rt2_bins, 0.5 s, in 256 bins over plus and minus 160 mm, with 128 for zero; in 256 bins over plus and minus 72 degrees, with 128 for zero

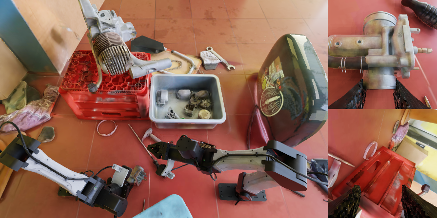R 140 39 158, 31 87 -37, -25 45 86, 50. L 19 143 44, 44 -42 -79, -40 -88 24, 33. Camera -169 -14 946, 54 1 -84, 2 -100 0

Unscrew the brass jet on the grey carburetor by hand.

0 128 127 127 128 128 128 119 127 127 128 128 128 128 255
